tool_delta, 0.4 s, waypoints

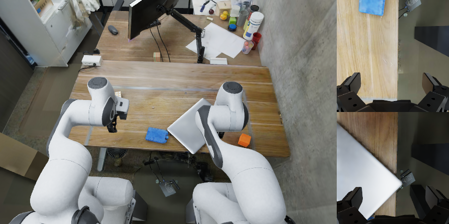R 235 908 429, 3 100 -2, -3 -2 -100, 85. L -261 905 460, -1 100 1, -7 1 -100, 85. Camera 1207, 0 87 50, 100 0 0

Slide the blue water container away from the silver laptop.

R531492523501500481500 L521492521
